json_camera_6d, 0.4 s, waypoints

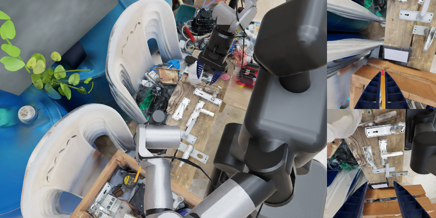R 177 -125 1225, -20 68 71, 83 50 -24, 53. L -55 134 1073, -12 20 97, 93 36 4, 8. Camera 1295, 0 -38 -92
{"right": {"position": [0.177, -0.125, 1.225], "rotation": [0.518, -0.539, 0.665, 0.832, 0.498, -0.244], "gripper": 0.053}, "left": {"position": [-0.055, 0.134, 1.073], "rotation": [0.340, -0.911, 0.233, 0.932, 0.359, 0.045], "gripper": 0.008}}

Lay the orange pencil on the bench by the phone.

{"right": {"position": [0.177, -0.125, 1.225], "rotation": [0.518, -0.538, 0.664, 0.831, 0.499, -0.244], "gripper": 0.054}, "left": {"position": [0.002, 0.065, 1.106], "rotation": [0.608, -0.747, 0.270, 0.785, 0.616, -0.063], "gripper": 0.000}}
